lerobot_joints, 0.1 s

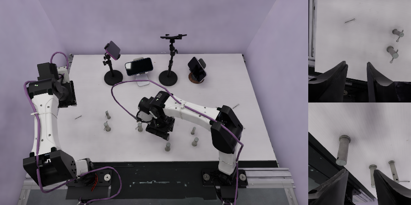R joints 57 109 89 -73 1 -10, 175 -50 99, -1 -4 -100, 92 -40 1, 40. L joints 15 74 79 -66 2 3, 266 372 222, 49 10 -87, 21 -98 0, 30. Camera -183 13 960, 52 0 -85, 0 -100 0
{"right_j1.pos": 57.1, "right_j2.pos": 108.5, "right_j3.pos": 89.1, "right_j4.pos": -73.0, "right_j5.pos": 0.7, "right_j6.pos": -9.8, "right_grip.pos": 46, "left_j1.pos": 14.9, "left_j2.pos": 74.0, "left_j3.pos": 79.0, "left_j4.pos": -65.5, "left_j5.pos": 1.9, "left_j6.pos": 2.8, "left_grip.pos": 35}

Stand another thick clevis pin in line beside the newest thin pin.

{"right_j1.pos": 60.1, "right_j2.pos": 105.2, "right_j3.pos": 85.4, "right_j4.pos": -71.5, "right_j5.pos": 0.5, "right_j6.pos": -10.8, "right_grip.pos": 48, "left_j1.pos": 14.9, "left_j2.pos": 74.0, "left_j3.pos": 79.0, "left_j4.pos": -65.5, "left_j5.pos": 1.9, "left_j6.pos": 2.8, "left_grip.pos": 35}
